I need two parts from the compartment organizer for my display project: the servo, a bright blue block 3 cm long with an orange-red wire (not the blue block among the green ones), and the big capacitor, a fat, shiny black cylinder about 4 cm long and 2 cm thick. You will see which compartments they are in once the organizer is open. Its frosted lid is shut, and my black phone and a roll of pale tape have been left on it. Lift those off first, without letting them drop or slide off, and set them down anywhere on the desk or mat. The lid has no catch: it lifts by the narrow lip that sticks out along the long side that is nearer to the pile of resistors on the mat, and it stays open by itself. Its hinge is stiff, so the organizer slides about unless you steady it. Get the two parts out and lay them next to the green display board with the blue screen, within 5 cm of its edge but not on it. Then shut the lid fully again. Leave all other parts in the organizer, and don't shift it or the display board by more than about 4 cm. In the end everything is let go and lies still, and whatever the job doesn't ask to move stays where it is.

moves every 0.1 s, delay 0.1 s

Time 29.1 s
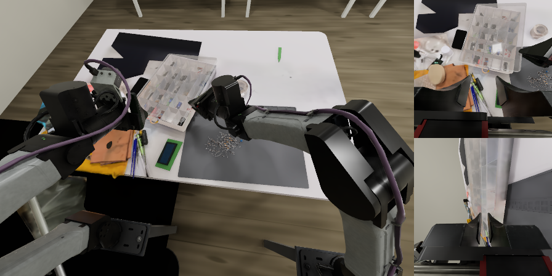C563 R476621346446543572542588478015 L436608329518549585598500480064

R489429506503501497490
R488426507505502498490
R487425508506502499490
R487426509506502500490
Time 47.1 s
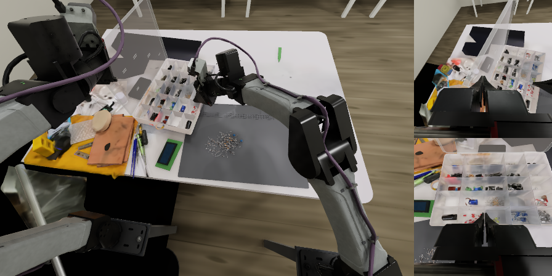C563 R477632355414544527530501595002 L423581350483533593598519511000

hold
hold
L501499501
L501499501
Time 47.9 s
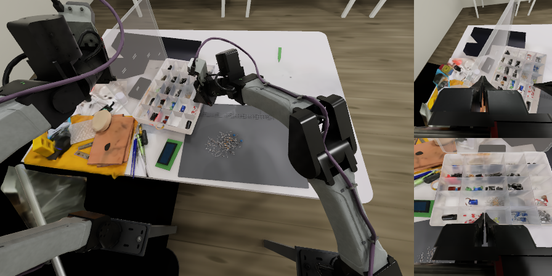C563 R477632355414544527530501595002 L422580350482531593597519513000

L502502500
L502502500
L502502500
R502490500501500500521 L516508497493503499526
R505481499501500500521 L530514494488506498526
R506476498501500500517 L534518492484506498520
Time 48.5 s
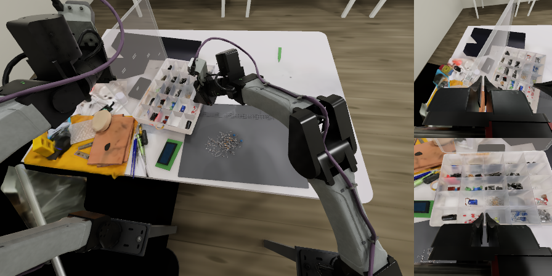C563 R477632356415544527532502595021 L426579350484532594598518510024

R512469497 L536530490479506498500
R518462495 L536544487474505498500
R521458495 L533547486473505499500
R532457492504499500500 L531548487473505499500
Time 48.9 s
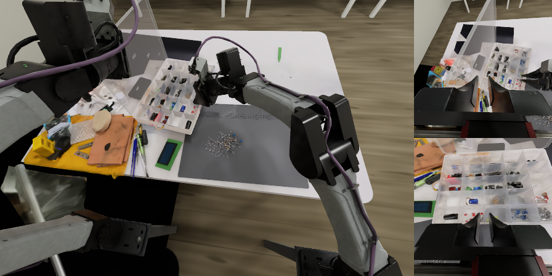C563 R480630355415546528533504594022 L438581349492543590599517500025

R539459489505498501500 L529547489473505499500
R541465487505496501500 L527545491474505499500
R541464488506495502500 L528548492473506498500
R540463486507493502500 L529551492472507498500
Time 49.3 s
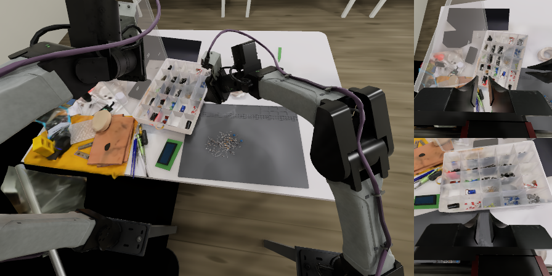C563 R492625354417547531538506592022 L446588350496558582598517493025

R536465483507492502500 L528550492473507497500
R537463481508491502500 L529551492472508497500
R538465479507491503500 L529551491471509497500
R537468478506491502500 L528548491472508497500
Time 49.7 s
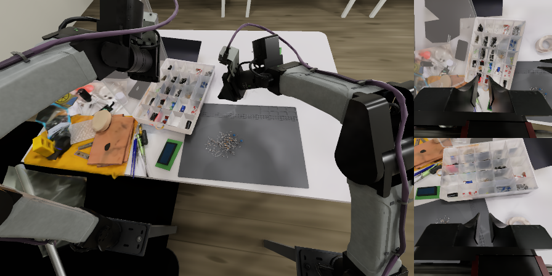C563 R505621352417547531538505592022 L453597354501571571598513485025

R524471482506492502500 L528554488471509497500
R510475484506492502500 L527557485470509498500
R499479484505491502500 L522552484472508498500
R497481484504492502500 L516551482475506499500
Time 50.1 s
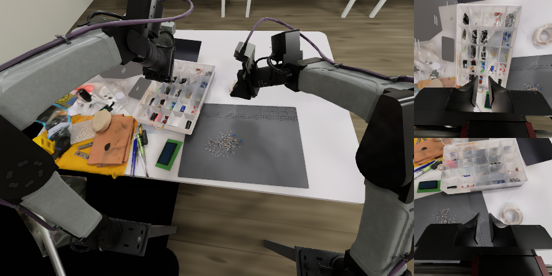C563 R513619351418546532538504592022 L461607357507581558597508476025

R497480485505492502500 L510546479479505499500
R497480486505492502500 L507543480481504499500
R498480488504493502500 L506540481483503499500
R498484492504495502500 L505539482484503500500
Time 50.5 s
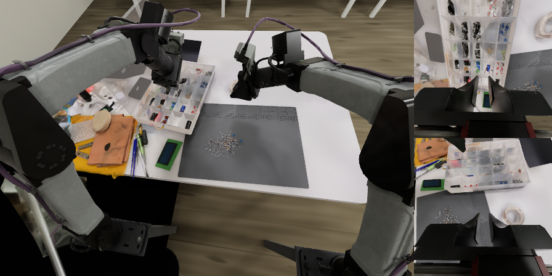C563 R512616349416545529534502594022 L463614356510586550596505473025

R499493495502497501500 L505535483485503500500
R499501498 L504533483486503500500
R500505500 L504532484487503500500
R500505500 L504531485487502500500
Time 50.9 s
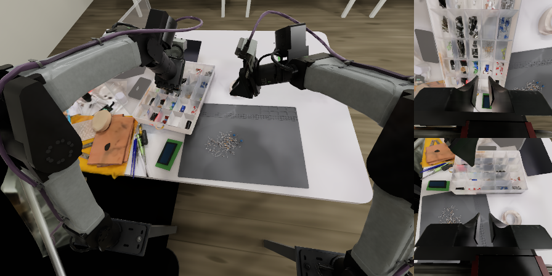C563 R512613347414543528531500595022 L464618356510588547596504472025

R501505501 L504532485487503500500
R501505501 L504530486488502500500
R501505501 L504526486489502500500
R500505501 L504522486490502500500
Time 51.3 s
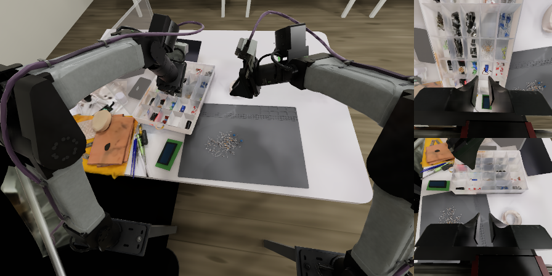C563 R512613347414543528531500595022 L464621356510589545596504472025

R500505501 L503521486490502500500
R500504501 L503521486490502500500
R500504501 L502519487490502500500
R500504501 L500513488492501500500
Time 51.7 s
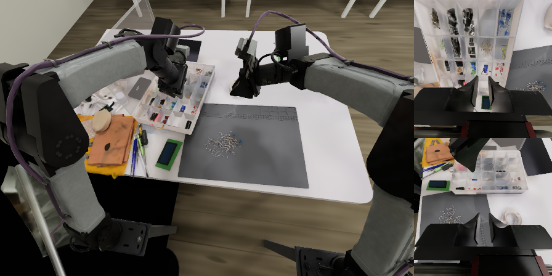C563 R512613347414543528531500595022 L465625355511591541595502470025

R501504501 L499506491495501500500
R501504501 L499500495
R500504501 L499499497
R500504501 L499498498
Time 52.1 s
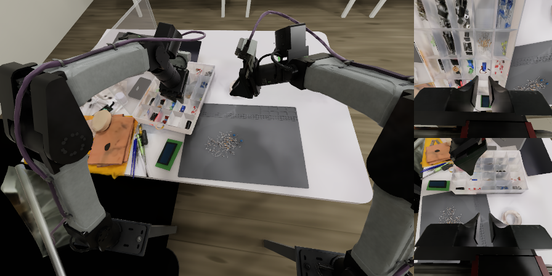C563 R512613347414543528531500595022 L465627352511592536595500469025

R500504501 L499498500
R501504501 L499498500
R500504501 L499498501
R500503501 L500498501
R500503501 L500498501
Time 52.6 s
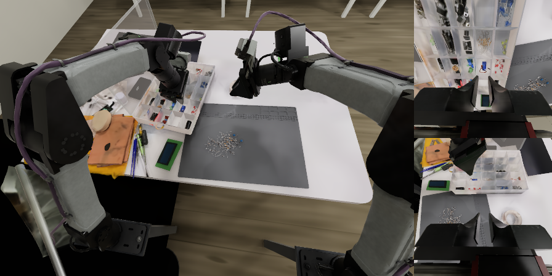C563 R512613347414543528531500595022 L465627352511593536595500469025

L500498501
L500498501
L500498501
L500498501
L500498501
hold
hold
L499498501
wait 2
L501509502
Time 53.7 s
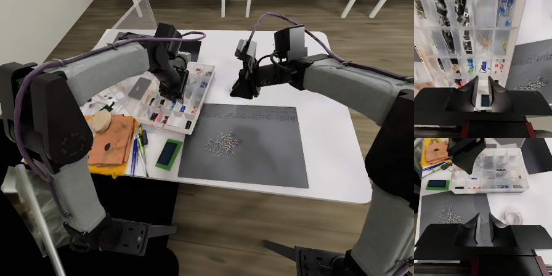C563 R512614347414544528531501595022 L465627352511593536595500469025

L502518503
L502520504
L501526503
L501529503
L501532502
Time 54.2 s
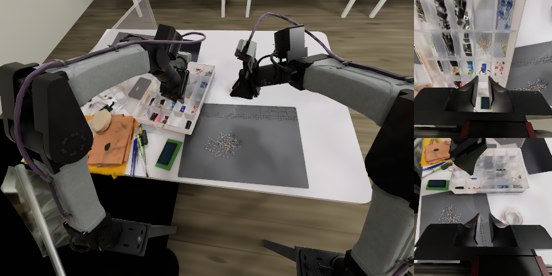C563 R512614347414544528531501595022 L465628354512591538595500469025

L500531501
L500531500497499501500
L499530499497499501500
L499530499497499501500
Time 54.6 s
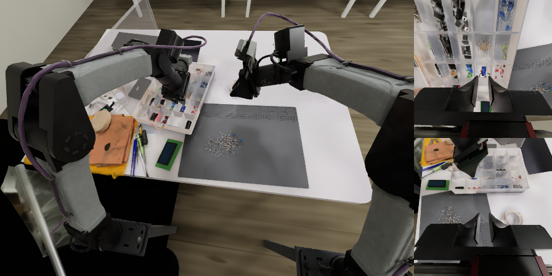C563 R512614347414544528531501595022 L466631355512591539595500469025

L499531498497499501500
L500531499497500501500
L499530498497500501500
L499527498497499501500
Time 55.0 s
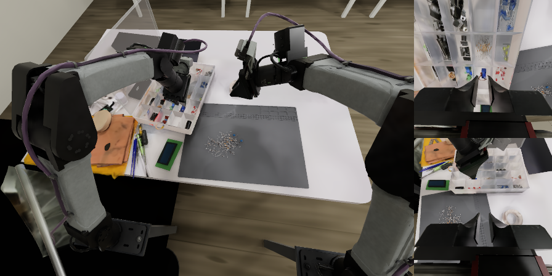C563 R512614347414544528531501595022 L466634355512591539595500469025

L499524497497500501500
L499522497497500501500
L498522497497499501500
L498522496496499501500
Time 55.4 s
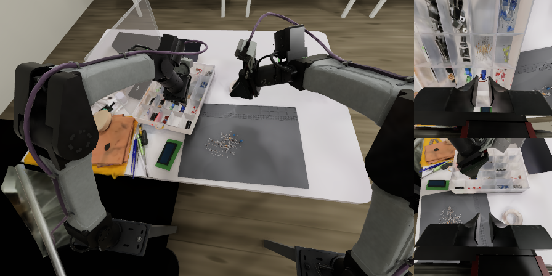C563 R512614347414544528531501595022 L466635355513591539595500469025

L498522496496500501500
L498520496496500501500
L499512497
L500506498
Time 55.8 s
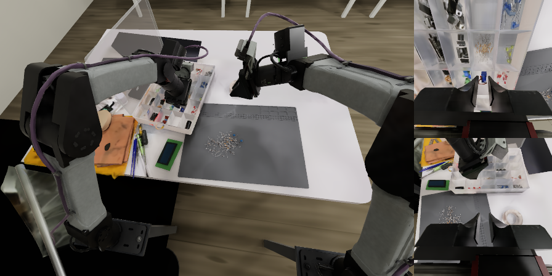C563 R512614347414544528531501595022 L466638355512592537595500469024

L500506498
L500506498
L500506498
L500506498499500501475
L500506498499500501475
L499503498499499500488
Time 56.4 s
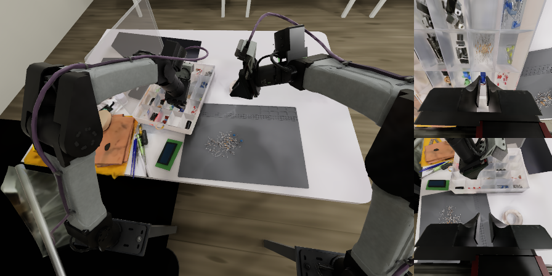C563 R512614347414544528531501595022 L466639355512592537595500469013

L499503498499499500488
L499503498499499500488
L500500500500500500490
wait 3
L500483498
L500465497
L499449496
L499433496500499500490
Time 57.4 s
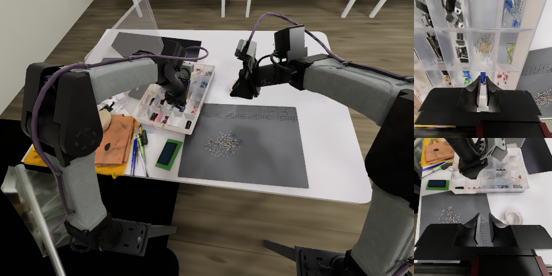C563 R512614347414544528531501595022 L465638354511593535595501469012

L499439498
L498452496
L497465492
L498467494
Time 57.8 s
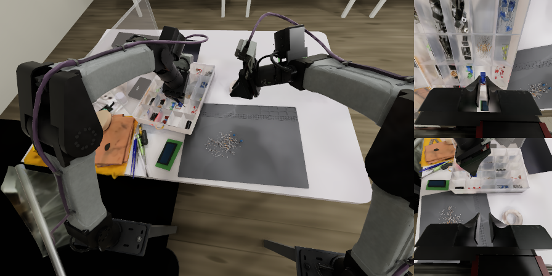C563 R512614347414544528531501595022 L466631354510594533595501469013

L499466498504499499490
L500465500504499498490
L501466501505499498490
L502470503506500497490
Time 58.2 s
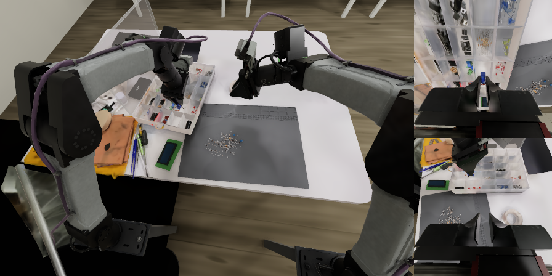C563 R512614347414543528531501595022 L465627353510594533595501469013

L501481502504500498490
L501495500
L500505500
L500508499
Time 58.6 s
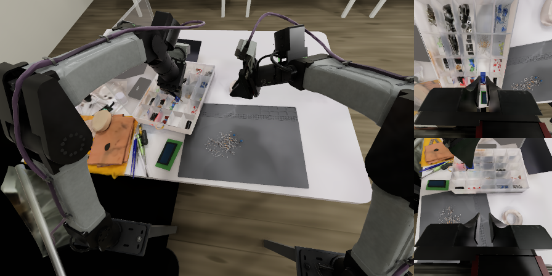C563 R512614347414543528531501595022 L465621354512592538595500469013

L500508500
L500508500
L500507500
L500507500
L500507500
L500507500
L500507500
L500507500
L500506500
L500505500
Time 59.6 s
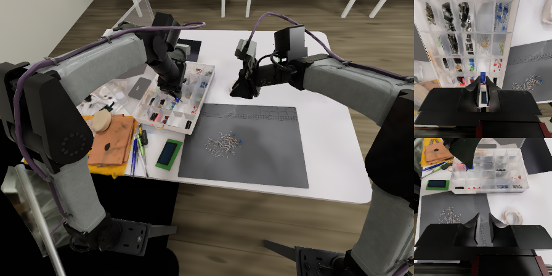C563 R512614347414543528531501595022 L465622353511592537595500469013

L500502500
hold
hold
L501501498
L505500490
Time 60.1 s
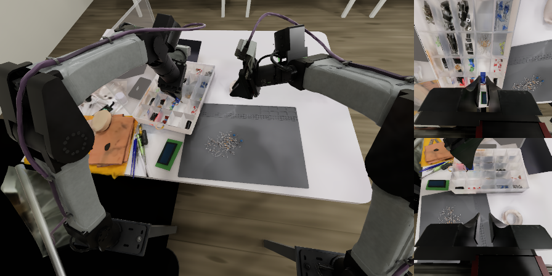C563 R512614347414543528531501595022 L465622353511592536595500469013

L510498478
L515492466
L517481456503500499490
L517470452507499498490
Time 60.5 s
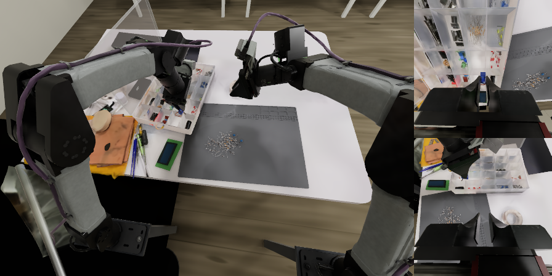C563 R512614347414543528531501595022 L469629341510595529594500467013

L513471446508499497490
L508478443508498498490
L503485442508498498490
L499489445508497498490
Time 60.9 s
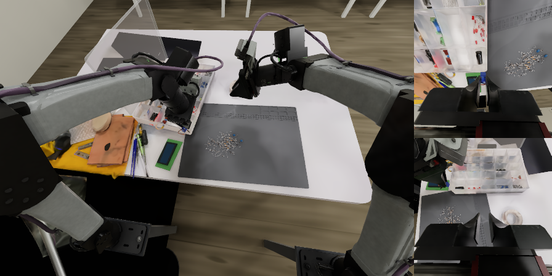C563 R512614347414543528531501595022 L472627319510595529593501464013

L496492450508497497490
L493494458508496497490
L492496467508496497490
L493495477508496497490
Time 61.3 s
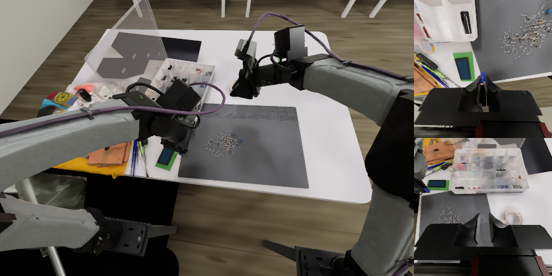C563 R512614347414543528531501595022 L470630300510595530593501464013

L495493488508497497490
L498489499507497497490
L499488506507497497490
L500487507506498498490
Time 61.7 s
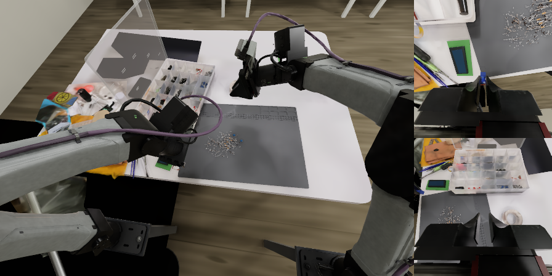C563 R512614347414543528531501595022 L469631296511594532594501465013

L499488506506498498490
L499488506505498498490
L499488506505499498490
L499489505505499499490
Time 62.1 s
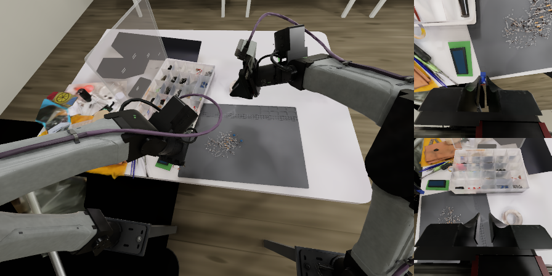C563 R512614347414543528531501595022 L469630297512593534594501466013

L499493503503499499490
L499497502
hold
hold
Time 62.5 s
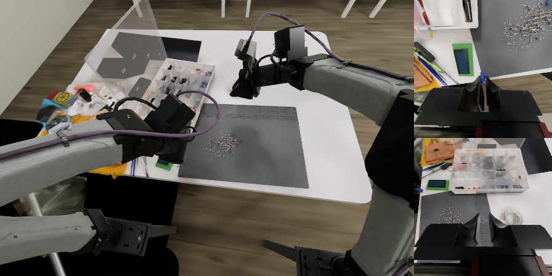C563 R512614347414543528531501595022 L469628297512592536594501467013

hold
L501508501
L501515502
L501520502
L501518501
L502518502
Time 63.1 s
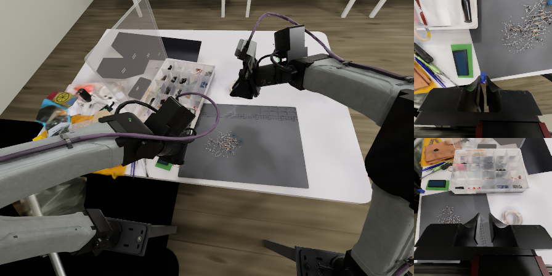C563 R512614347414543528531501595022 L469630298513592537594500467013

L501519502
L500520501
L499520500
L500519501
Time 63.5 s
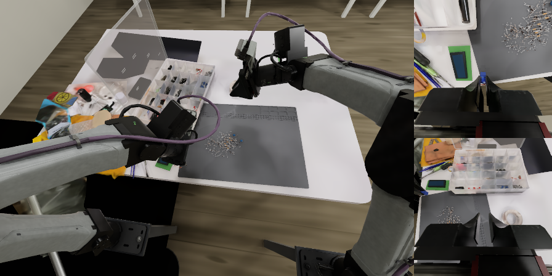C563 R512614347414543528531501595022 L470633298514592538594500467013

L500519501
L499518500
L498515500
L498512499
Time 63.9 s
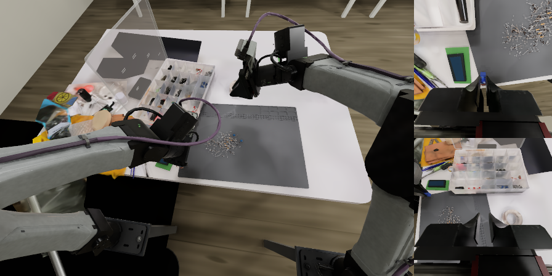C563 R512614347414543528531501595022 L470636299514591538594500467013

L498510499498501502490
L497510498498501503490
L497511498498501503490
L497511498497501503490
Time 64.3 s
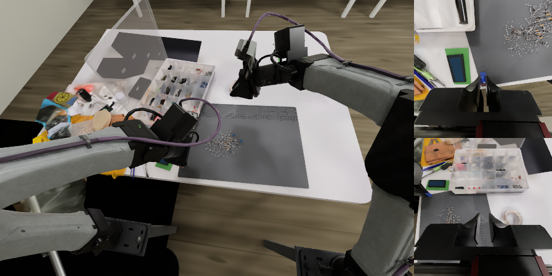C563 R512614347414543528531501595022 L470636299514591538594499467013

L497509498498501502490
L498505499
hold
hold
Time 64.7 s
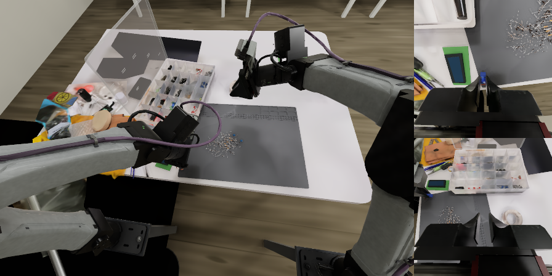C563 R512614347414543528531501595022 L470638298512592537594501467013

hold
hold
hold
hold
